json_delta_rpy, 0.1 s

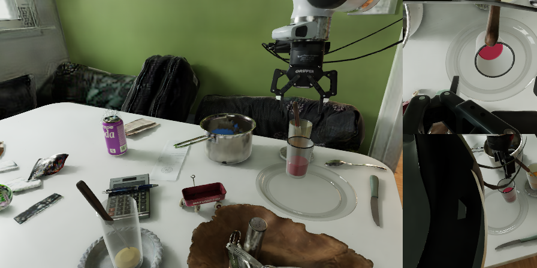R 560 -22 186, -9 14 -99, -85 -53 1, 88. Camera 229 557 428, 71 -56 -43, -63 -78 -3

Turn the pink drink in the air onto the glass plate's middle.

{"arm": {"position": {"x": -2.6, "y": 1.0, "z": -4.5}, "rotation": {"roll": -1.1, "pitch": -0.7, "yaw": 0.5}}}
